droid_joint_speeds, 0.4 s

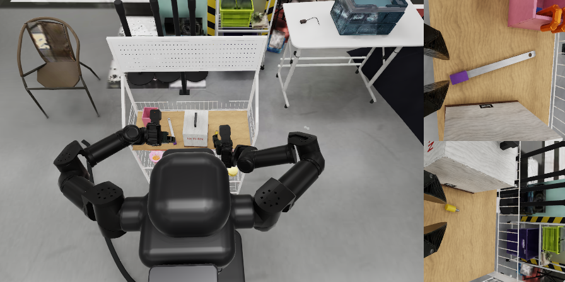R joints -78 -49 123 -123 -95 -18 -65, 491 -133 127, 81 6 -59, 7 -100 0, 26. L joints -56 50 -74 -103 124 31 57, 491 144 81, 40 -16 -90, -5 -99 16, 29. Camera -196 -49 1268, 50 -3 -87, -3 -100 2

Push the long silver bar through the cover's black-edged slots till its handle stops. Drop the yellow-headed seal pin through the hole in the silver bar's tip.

[0.31, 0.23, -0.15, 0.47, 0.05, -0.02, 0.16, 0.72, -0.07, -0.28, 0.00, 0.28, 0.34, -0.09, 0.41, 0.68]
